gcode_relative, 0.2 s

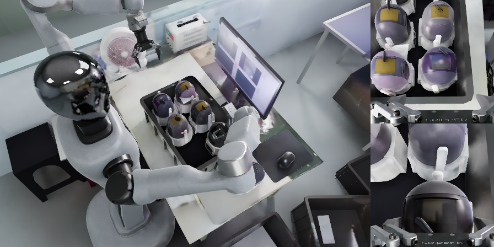R 504 -57 206, -2 38 -92, 100 8 1, 102. L 334 342 408, 2 -37 -93, -100 -5 0, 101. Camera 32 -534 1346, 26 45 -85, 87 -49 0

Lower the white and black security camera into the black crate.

T1 G91 G1 X0.3 Y0.6 Z0.5 A0.1 B-0.1 C0.0 S101.8
T2 G91 G1 X0.0 Y0.0 Z0.0 A0.0 B0.0 C0.0 S101.8
